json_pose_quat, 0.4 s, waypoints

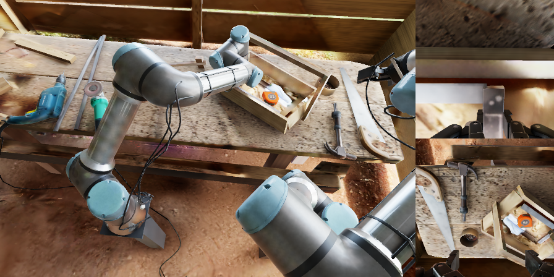R 381 -423 431, 50 0 -86, 0 100 -1, 88. L 698 -56 54, 12 -12 -99, 57 82 -3, 28. Camera -180 44 963, 50 3 -86, 9 -100 2
{"right": {"position": [0.381, -0.423, 0.431], "rotation": [0.261, -0.003, 0.965, -0.002], "gripper": 0.088}, "left": {"position": [0.698, -0.056, 0.054], "rotation": [0.074, 0.297, 0.951, -0.041], "gripper": 0.028}}

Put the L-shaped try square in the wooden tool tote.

{"left": {"position": [0.697, -0.056, 0.029], "rotation": [0.072, 0.297, 0.951, -0.045], "gripper": 0.042}}
